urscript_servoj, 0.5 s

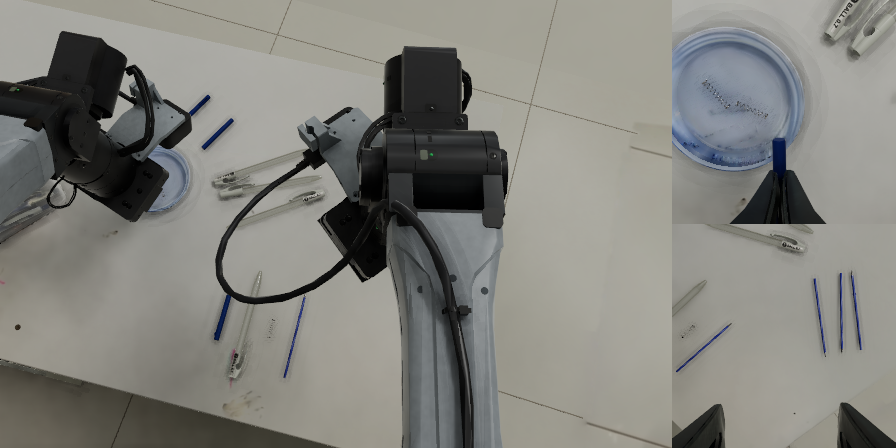R joints 12 99 96 -76 -10 -38, 342 -91 196, 15 20 -97, 77 -64 -2, 55. L joints 2 105 75 -52 6 22, 366 182 68, 14 -11 -98, -36 -93 5, 4. Camera 134 -104 812, 31 7 -95, 22 -97 0
servoj([0.2085, 1.7307, 1.6820, -1.3327, -0.1688, -0.6547]) # right
rq_move(112) # right
servoj([0.0319, 1.8373, 1.3136, -0.9056, 0.1110, 0.3867]) # left
rq_move(244) # left

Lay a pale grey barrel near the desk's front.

servoj([0.3565, 2.0117, 1.8705, -1.3353, -0.1569, -0.9474]) # right
rq_move(158) # right
servoj([0.1101, 1.5402, 1.0276, -0.8311, 0.0767, 0.3063]) # left
rq_move(255) # left
